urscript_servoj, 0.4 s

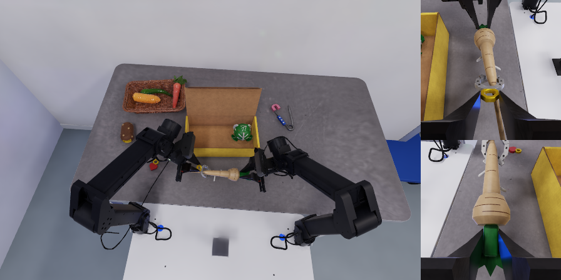R joints 24 80 42 -29 -47 -61, 200 -70 88, -8 77 -63, 99 10 0, 19. L joints -25 73 56 -55 39 63, 193 103 149, -5 -67 -74, -100 4 4, 24. Camera -160 45 957, 50 2 -86, 7 -100 2
servoj([0.4275, 1.3903, 0.7403, -0.5077, -0.8255, -1.0728]) # right
rq_move(200) # right
servoj([-0.4325, 1.2756, 0.9717, -0.9666, 0.6788, 1.0911]) # left
rq_move(186) # left

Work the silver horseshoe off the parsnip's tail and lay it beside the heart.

servoj([0.4126, 1.3939, 0.7310, -0.5493, -0.7228, -1.0873]) # right
rq_move(255) # right
servoj([-0.3591, 1.2617, 0.9741, -1.0717, 0.5714, 1.1480]) # left
rq_move(255) # left
